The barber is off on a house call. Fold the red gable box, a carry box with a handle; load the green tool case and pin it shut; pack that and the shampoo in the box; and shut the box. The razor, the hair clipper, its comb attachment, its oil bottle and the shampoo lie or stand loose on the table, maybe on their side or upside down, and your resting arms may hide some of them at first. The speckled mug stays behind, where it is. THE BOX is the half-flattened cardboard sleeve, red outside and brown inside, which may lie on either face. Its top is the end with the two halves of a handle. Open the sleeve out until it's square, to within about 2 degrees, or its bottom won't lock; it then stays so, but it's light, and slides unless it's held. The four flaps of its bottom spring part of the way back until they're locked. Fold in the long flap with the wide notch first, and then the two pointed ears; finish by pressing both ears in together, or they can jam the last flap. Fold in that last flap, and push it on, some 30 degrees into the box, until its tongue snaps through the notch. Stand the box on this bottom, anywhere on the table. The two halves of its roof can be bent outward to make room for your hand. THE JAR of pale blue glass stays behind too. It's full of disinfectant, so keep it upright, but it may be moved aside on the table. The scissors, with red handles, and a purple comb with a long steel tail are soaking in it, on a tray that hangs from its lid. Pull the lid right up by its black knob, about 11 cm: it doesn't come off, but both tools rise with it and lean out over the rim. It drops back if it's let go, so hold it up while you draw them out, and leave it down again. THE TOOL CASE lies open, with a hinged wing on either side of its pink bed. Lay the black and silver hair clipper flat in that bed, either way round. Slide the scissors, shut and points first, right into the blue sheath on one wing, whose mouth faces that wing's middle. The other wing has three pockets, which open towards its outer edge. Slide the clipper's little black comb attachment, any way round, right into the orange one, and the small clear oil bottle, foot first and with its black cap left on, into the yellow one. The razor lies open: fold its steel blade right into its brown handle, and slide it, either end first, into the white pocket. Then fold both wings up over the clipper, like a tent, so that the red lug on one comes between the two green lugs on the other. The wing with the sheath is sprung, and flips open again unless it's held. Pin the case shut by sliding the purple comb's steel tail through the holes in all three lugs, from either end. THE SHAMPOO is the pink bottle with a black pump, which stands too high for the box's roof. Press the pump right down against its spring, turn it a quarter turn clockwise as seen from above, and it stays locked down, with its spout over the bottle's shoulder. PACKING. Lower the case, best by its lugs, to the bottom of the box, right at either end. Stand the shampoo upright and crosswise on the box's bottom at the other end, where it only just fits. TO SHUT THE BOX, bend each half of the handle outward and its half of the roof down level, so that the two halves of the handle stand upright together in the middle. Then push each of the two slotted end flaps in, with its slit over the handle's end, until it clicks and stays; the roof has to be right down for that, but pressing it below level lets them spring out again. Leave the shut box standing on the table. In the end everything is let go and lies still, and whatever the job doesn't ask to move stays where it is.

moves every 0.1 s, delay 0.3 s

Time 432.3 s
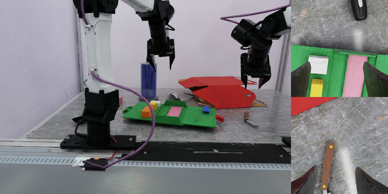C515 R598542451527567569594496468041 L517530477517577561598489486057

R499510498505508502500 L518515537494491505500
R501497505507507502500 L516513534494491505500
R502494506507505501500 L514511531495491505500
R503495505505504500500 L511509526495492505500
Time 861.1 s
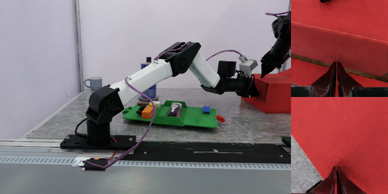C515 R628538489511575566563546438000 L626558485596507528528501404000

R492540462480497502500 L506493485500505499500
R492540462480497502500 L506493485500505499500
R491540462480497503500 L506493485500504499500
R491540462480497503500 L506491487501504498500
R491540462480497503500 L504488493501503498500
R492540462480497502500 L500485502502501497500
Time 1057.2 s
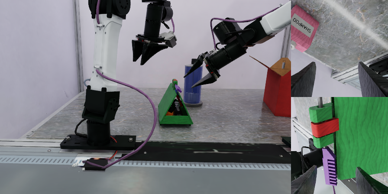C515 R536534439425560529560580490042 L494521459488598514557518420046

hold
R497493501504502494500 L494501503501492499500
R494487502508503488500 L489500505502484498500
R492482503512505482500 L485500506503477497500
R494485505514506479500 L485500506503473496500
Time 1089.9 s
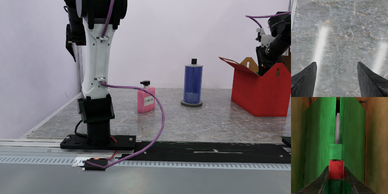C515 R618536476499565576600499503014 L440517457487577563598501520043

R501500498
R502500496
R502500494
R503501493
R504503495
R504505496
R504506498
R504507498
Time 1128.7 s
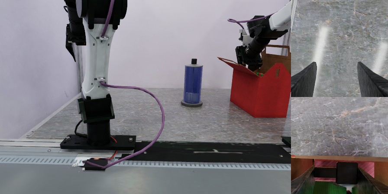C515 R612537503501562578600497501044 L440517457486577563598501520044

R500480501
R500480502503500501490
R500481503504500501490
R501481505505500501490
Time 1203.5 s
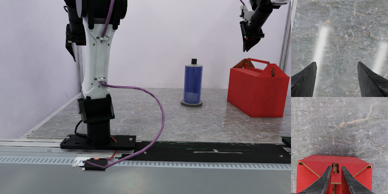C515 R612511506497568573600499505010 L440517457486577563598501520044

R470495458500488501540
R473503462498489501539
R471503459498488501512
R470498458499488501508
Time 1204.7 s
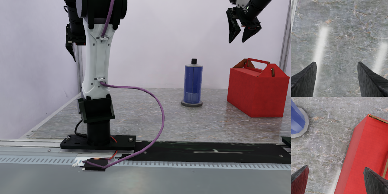C515 R587500476475564573594498534060 L440517457486577563598501520044

R476502458498491501500
R479505462497493500500
R478505460497493500500
R481505462497494500500
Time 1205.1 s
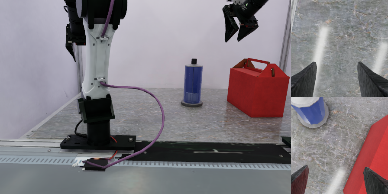C515 R580499467467564570590498544060 L440517457486577563598501520044

R483506463497494501500
R490506472497497501500
R493505477497498501500
R494506480497499500500
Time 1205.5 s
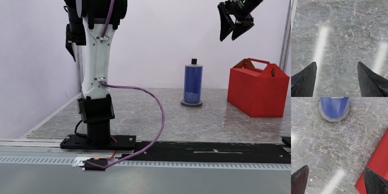C515 R571498457460564566585498553060 L440517457486577563598501520044

R493506480498498500500
R493505480
R496504483498499501500
R498505485
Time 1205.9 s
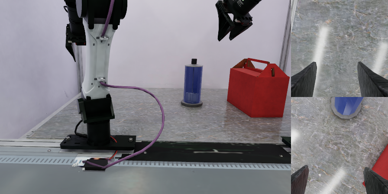C515 R566498451457565563582498558060 L440517457486577563598501520044

R498506486498499500500
R498506485
R497505485498499500500
R499505487
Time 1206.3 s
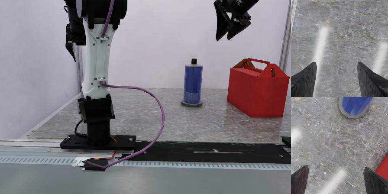C515 R564498448455564562580498559060 L440517457486577563598501520044

R501505490
R503505492
R503505493
R503504494
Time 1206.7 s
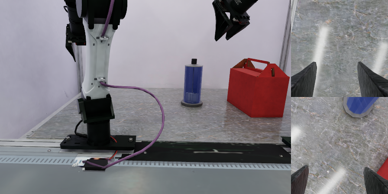C515 R563498446455565561579498561060 L440517457486577563598501520044

R502504494
R501503496
R500503498
R500503500
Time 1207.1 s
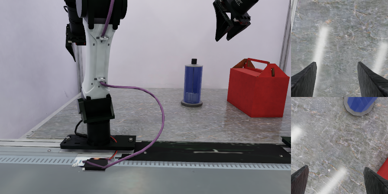C515 R563498444455565561580499560060 L440517457486577563598501520044

hold
hold
hold
hold
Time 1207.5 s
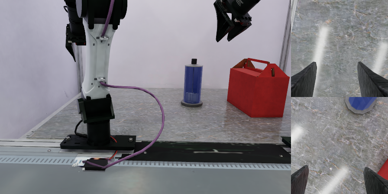C515 R563499444455565561580499560060 L440517457486577563598501520044

hold
hold
hold
hold
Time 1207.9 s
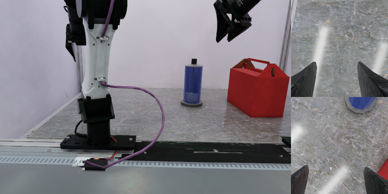C515 R563499444455566561580499560060 L440517457486577563598501520044

hold
hold
hold
hold
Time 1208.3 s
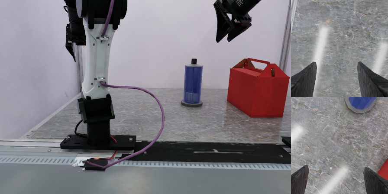C515 R563499444455566561580499560060 L440517457486577563598501520044

hold
hold
hold
hold
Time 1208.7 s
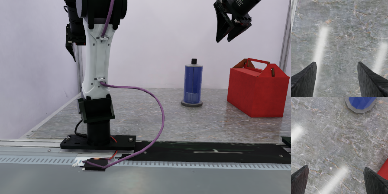C515 R563499444455566561580499560060 L440517457486577563598501520044

done
